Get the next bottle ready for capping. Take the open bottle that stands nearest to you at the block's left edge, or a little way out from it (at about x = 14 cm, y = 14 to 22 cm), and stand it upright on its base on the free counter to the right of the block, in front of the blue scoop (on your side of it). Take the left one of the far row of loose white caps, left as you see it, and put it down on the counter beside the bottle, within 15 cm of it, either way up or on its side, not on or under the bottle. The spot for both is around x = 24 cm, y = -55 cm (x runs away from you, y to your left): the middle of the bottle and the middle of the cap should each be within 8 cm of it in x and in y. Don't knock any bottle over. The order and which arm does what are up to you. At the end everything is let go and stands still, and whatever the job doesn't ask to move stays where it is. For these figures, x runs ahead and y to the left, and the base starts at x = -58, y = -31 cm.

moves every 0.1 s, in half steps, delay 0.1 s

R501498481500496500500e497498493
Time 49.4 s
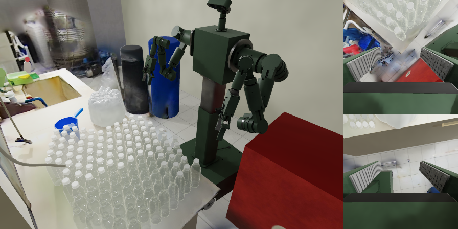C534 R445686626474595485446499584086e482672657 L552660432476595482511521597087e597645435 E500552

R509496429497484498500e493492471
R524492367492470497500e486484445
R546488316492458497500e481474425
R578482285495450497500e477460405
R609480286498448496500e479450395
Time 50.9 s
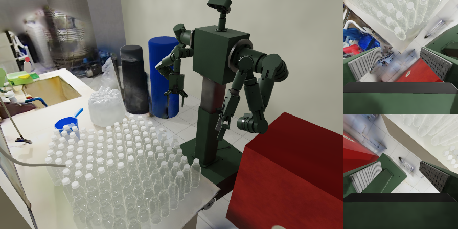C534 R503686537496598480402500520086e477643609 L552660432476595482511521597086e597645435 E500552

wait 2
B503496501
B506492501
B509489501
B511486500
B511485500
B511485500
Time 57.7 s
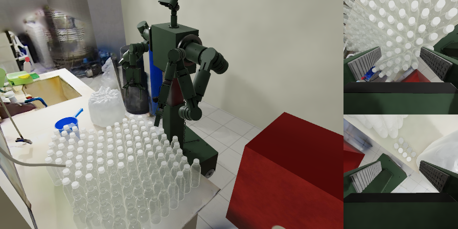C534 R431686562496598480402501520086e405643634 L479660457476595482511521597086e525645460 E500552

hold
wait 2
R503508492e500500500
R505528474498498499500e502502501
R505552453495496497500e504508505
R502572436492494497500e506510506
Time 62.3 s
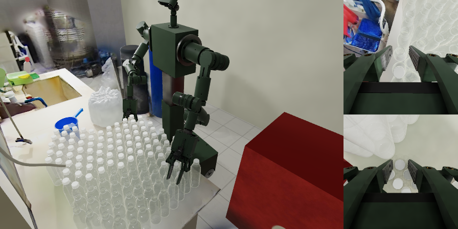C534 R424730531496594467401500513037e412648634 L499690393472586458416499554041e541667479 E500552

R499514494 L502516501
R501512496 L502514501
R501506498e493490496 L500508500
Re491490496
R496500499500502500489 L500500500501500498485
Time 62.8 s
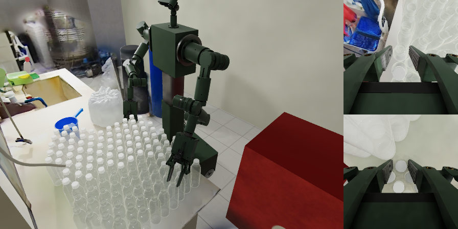C534 R424733530496594467401500513037e413647633 L500693393472586458416499554041e542668481 E500552

R500500500500502500489 L500500500501500498485
R500500500500500500487 L500500500500500500479
R501500498500500500494 L500500500500500500492
R500498500500500500494 L500500500500500500494
R500498500500500500495 L500500500500500500495
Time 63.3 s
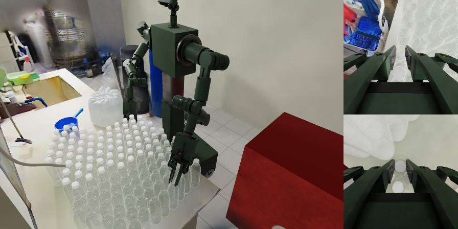C534 R424733530496594467401500513027e413647633 L500694393473587458416500554021e542668481 E500552

R498492499500500500505 L500490500500500500495
R500484500 L501482498500500500495
R500478500 L502478497500500500505
R499478502 L502478497
R497482505 L502476497
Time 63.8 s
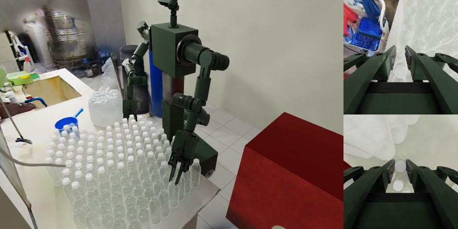C534 R424729531496594467401500513027e411646633 L500690392473587459416500554021e541666478 E500552

R496488507 L501478498
R497490505 L501480498
R495490504 L501480498
R495492504 L499482497
R497494505 L499484497
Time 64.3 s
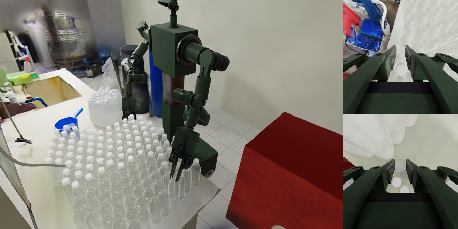C534 R423727532496594467401500513027e409646634 L501685392473587459416500554021e540664476 E500552

R497494505 L501486498
R498494503 L501488498
R498494503 L501490498
R498494503 L500490500
R499494502 L500490500
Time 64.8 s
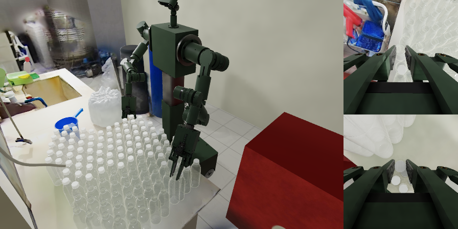C534 R422725533496594467401500513027e408646635 L501682392473587459416500554021e539663474 E500552

R499496502 L499490497
R499496502 L499492497
R499496502 L500494500
R499496502 L500494500
R499496502 L500494500
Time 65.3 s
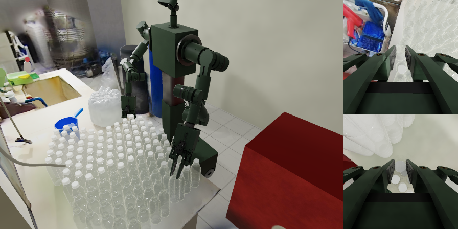C534 R422724534496594467401500513027e407646636 L501680392473587458416500554021e539662472 E500552

R499498502 L500494500
R499498502 L501494498
R499496502 L501494498
L500494500
R499498502 L498494499
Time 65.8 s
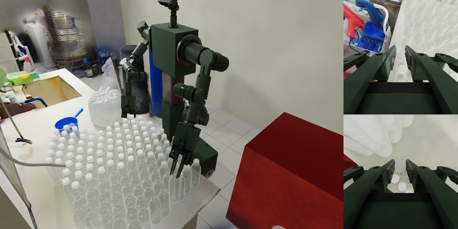C534 R422724534496594467401500513027e406646636 L501678392473587459416500554021e539661472 E500552

R499496502 L498494499
R499496502 L500496500
L500496500
R499498502 L500494500
L501496498
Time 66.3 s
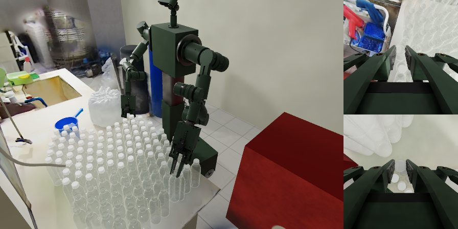C534 R421723535496594467401500513027e406646636 L501677391473587459416500554021e538660471 E500552

hold
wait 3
R497500498e502498497
R488508489503506499500e508492488
R476516482503512499500e514486478
R466518475503514499500e517482475
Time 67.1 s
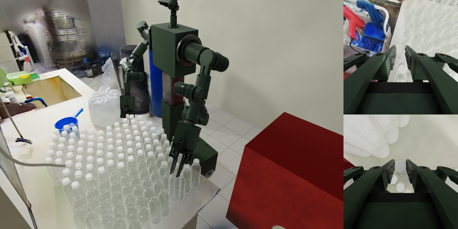C534 R418725533494595468402500518027e408644633 L501677391473587458416500554021e538660471 E500552

R456520473503518499500e524476468
R447518472503520499500e527474467
R437516472503524499500e532472463
R433508474499524502500e532472466
R435500478498524503500e528474473
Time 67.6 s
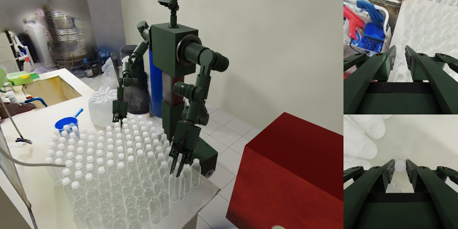C534 R403730525489595471407500538027e415637625 L501677391473587458416500554021e538660471 E500552

R439496483496522502500e529474474
R446490488496518502500e525482481
R457492493499516502500e522480481
R477492494499508502500e511488491
R491500499e504500501
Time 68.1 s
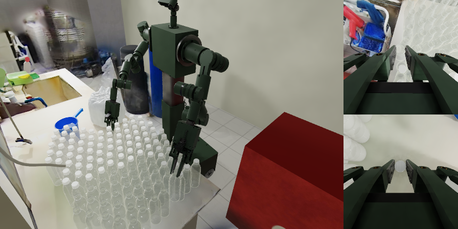C534 R390728522483594471415500552027e420633620 L502677391473587458416500554021e538660470 E500552

hold
hold
hold
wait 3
R500510500 L500492500
R501518498 L500484500
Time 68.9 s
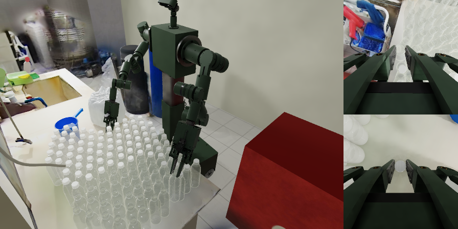C534 R389729522482594471415500552027e421633620 L502676391473587458416500554021e538660470 E500552

R501518498e507506500 L500482500
R502514501e499508504 L500482500
R493514503 L498484499e498488496
R500508500 L498480499
R500504500499500502515 L498480499
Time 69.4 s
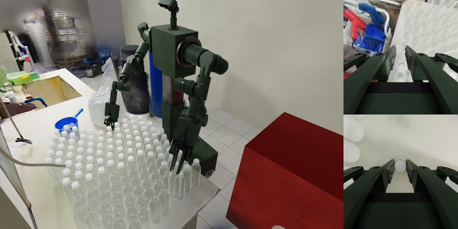C534 R389733522482594471415500553027e424634618 L501671391473587458416500554021e536658466 E500552

R500502500500500500515 L500480500
R500500500498500499512 L500480500
R500498500500500500505 L500480500
R502490504e467488509 L501480498
R503482507e440490522 L501480498
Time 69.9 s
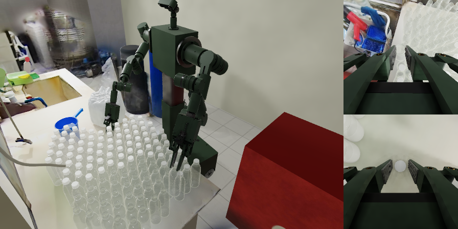C534 R390733522482594470415501552039e423634619 L501667391473587458416500554021e535655464 E500552

R495476511 L500476500
R502474508 L498472499
R503474507 L500470500
R503474507 L500472500
R502474508e479510517 L498472499
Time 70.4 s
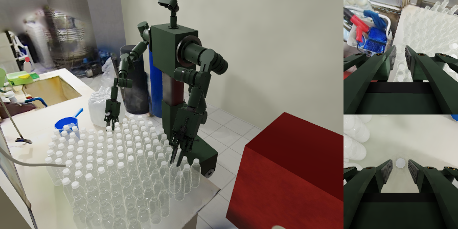C534 R391726524482594471415500552039e410633624 L502659391473587458416500554021e533649460 E500552

R502474508e484514516 L500470500
R507474507 L500470500
R506472506 L499472497
R501482503 L501482498
R499482504e499514509 L500482500
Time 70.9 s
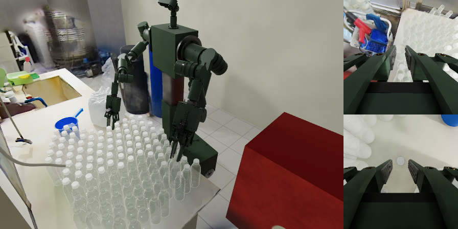C534 R392720526482594471415500552039e406634627 L502653391473587458416500554021e532644457 E500552

R503474507e498518511 L500474500
R510474507 L500470500
R504474508 L498470499
R503472507 L498472499
R503472507e500512507 L500472500
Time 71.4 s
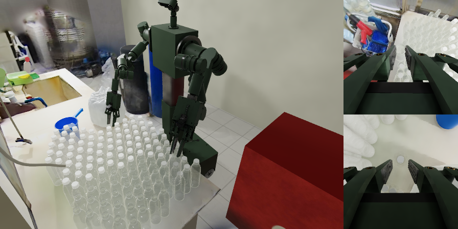C534 R394714528482594471415500552039e405635628 L501646391473587458416500554021e531639454 E500552

R501472506e504516508 L500472500
R508474506 L500470500
R502482504 L500480500
R497492501 L501494498
R497496501e505508503
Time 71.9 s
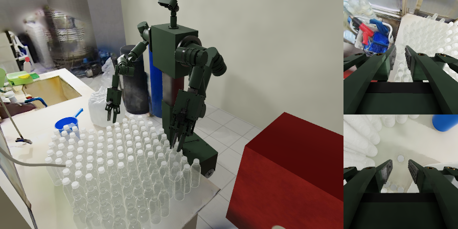C534 R395709530482594471415500552039e405637629 L502640391473587458416500554021e529634452 E500552

R497496501e505508503
hold
hold
hold
R505494503e501504503
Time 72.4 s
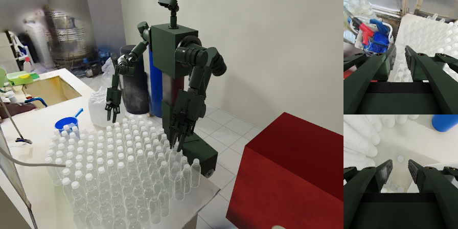C534 R394708530482594471415500552039e405637629 L502640391473587458416500554021e529634452 E500552

R524482514502498497500e498502503
R544464527504498493500e495502504
R555446540504500493500e494502506
R559434552504500493500e493504507
R551426563506498494500e493504507
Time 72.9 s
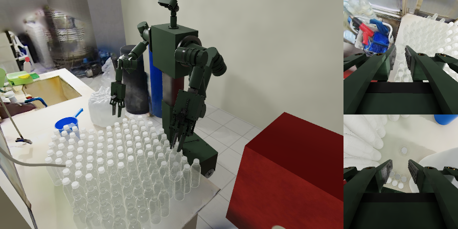C534 R405699538486596474415502552039e404638630 L502640391473587458416500554021e530634452 E500552

R541420571505498496500e493504507
R529420572e493504507
R516428569500500500500e493504507
R506440562501502503500e495502504
R501456549e498502503
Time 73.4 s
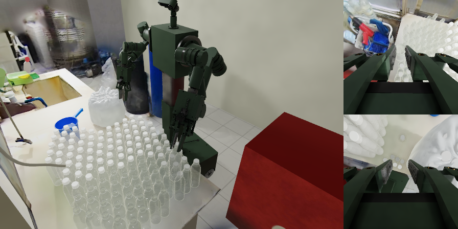C534 R413679558488597478414501552039e402639632 L502640391473587458416500554021e530634452 E500552

R499474526e499502502
R499488509e500500500
R499496502
hold
hold
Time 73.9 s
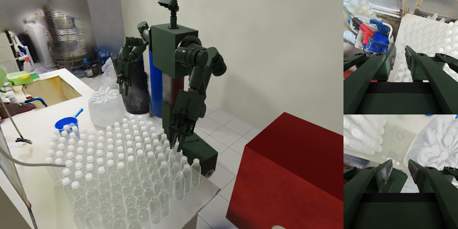C534 R413674563487597478415501552039e402639633 L502640391473587458416500554021e528634453 E500552

hold
L482500502500504500500e493498503
L433502510500518500500e478496507
L368504527502534501500e459490511
L313504552503546502500e442482519
L273502586503556502500e426476527
L247500628502566501500e415468537
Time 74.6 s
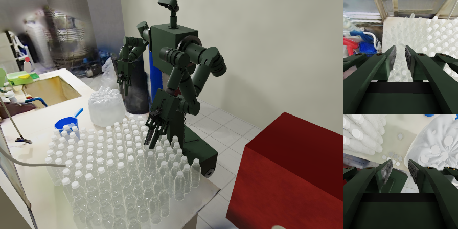C534 R413674563487597478414501552039e402639632 L462642403459587472440498580021e517630457 E500552

L237496674501570503500e409460545
L250492712502570504500e409450552
L277492743502568501500e411442560
L316490754499562502500e419438566
L355494754497556501500e429438570
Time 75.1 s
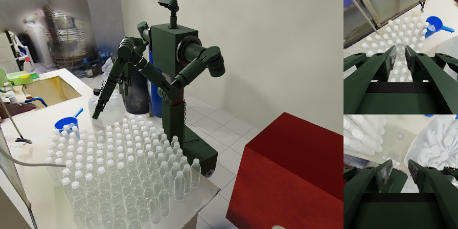C534 R413674563487597478414501552039e402639632 L401641456449586501496496600021e496619470 E500552

L391498740496548499500e436438573
L423500706496538499500e450444567
L451502662496530499500e464452558
L470502612496520499500e475464544
L485502562497510501500e487480527
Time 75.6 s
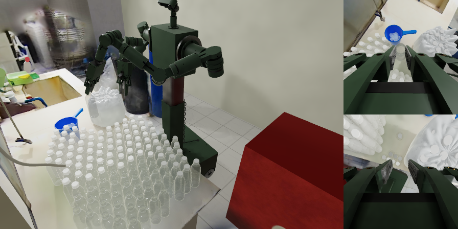C534 R413674563487597478415501552039e402639633 L377641511453586517533499594021e482605486 E500552

L496498521e496492509
hold
hold
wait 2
L495526497e501514498
L488596489e507558493
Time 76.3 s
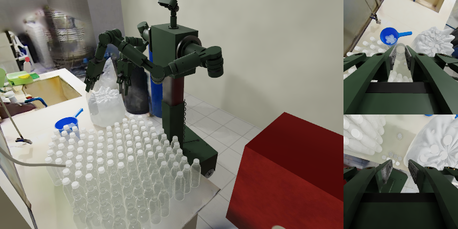C534 R413674563487597478415501552039e402639633 L376642516453586518536500593021e481606489 E500552

L489668488498498499500e518606491
L502702497e529626496
L517688511e536614500
L520626513501502498500e528574502
L512548508e512528501
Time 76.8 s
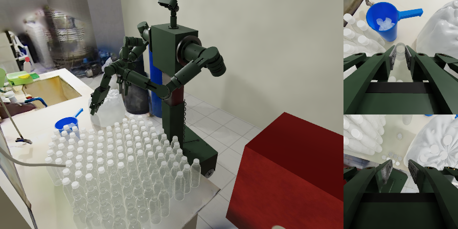C534 R413674563487597478415501552039e402639633 L375687516453586518536500593021e486630487 E500552

L503510502
hold
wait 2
L500508500
L501516498
L501518498
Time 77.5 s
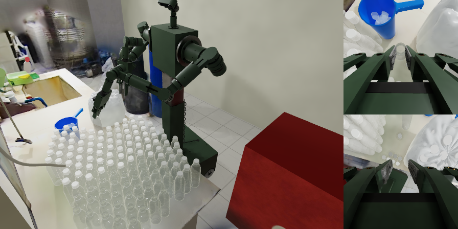C534 R413674563487597478415501552039e402639633 L376689516453586518536500593021e488634487 E500552

L500518500
L500514500
L500512500
L500506500501502498525
L502502501501502498525
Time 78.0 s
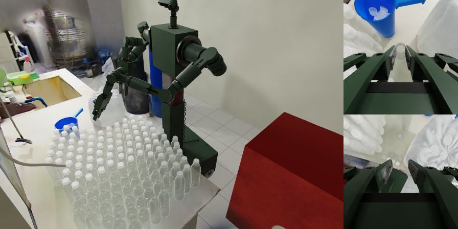C534 R413674563487597478415501552039e402639633 L376693516453587518536500593023e489635488 E500552

L500498500500500500520
L500500500500500500505
L504494498
L507488497
L509482497
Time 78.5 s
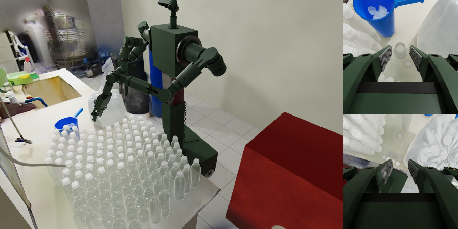C534 R413674563487597478415501552039e402639633 L377692516454587519537500593044e489635487 E500552

L511476495
L512474493
L513476494
L512476496
L511476495
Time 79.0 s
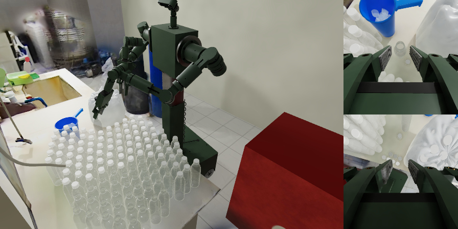C534 R413674563487597478415501552039e402639633 L380686515454587519537500593044e490634484 E500552

L508482496
L508482496
L511478495
L511476495
L511474495
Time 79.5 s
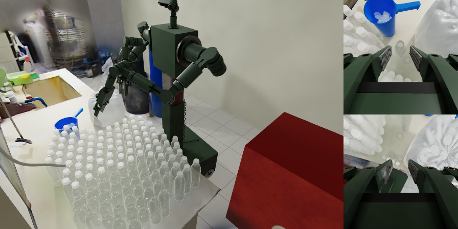C534 R413674563487597478415501552039e402639633 L383681514454587519537500593044e491633482 E500552

L513474494
L513476494
L511476495
L511478495
L505486496
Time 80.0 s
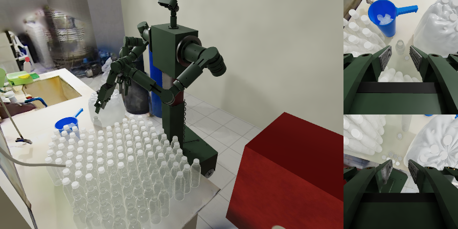C534 R413674563487597478415501552039e402639633 L387674512454587519537500593044e492632480 E500552

hold
hold
hold
hold
hold
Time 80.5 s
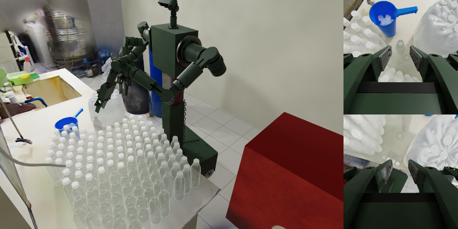C534 R413674563487597478415501552039e402639633 L387673512454587519537500593044e492631479 E500552

hold
hold
hold
hold
hold
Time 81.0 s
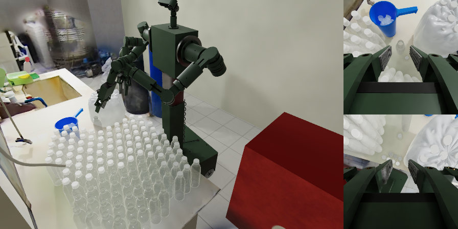C534 R413674563487597478415501552039e402639633 L387673512454587519537500593044e492631479 E500552

hold
hold
hold
hold
hold
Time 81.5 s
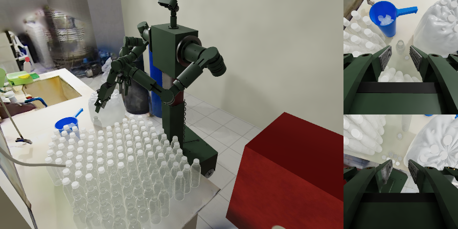C534 R413674563487597478415501552039e402639633 L387673512454587519537500593044e492631479 E500552

done
